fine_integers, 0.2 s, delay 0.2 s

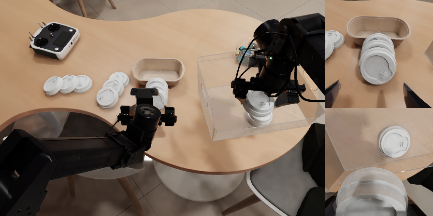R 381 -231 155, 4 0 -100, -12 -99 -1, 82. L 434 73 69, 88 -6 -47, -7 -100 1, 88. Camera 2 2 699, 56 4 -83, 1 -100 -5
38143,-23064,15516,-31314,1923,-673,8199,43427,7315,6909,26572,-849,15967,8780

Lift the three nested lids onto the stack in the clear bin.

41219,-26626,12296,-31378,1919,-352,6628,44216,6331,6391,26724,-808,15669,8780
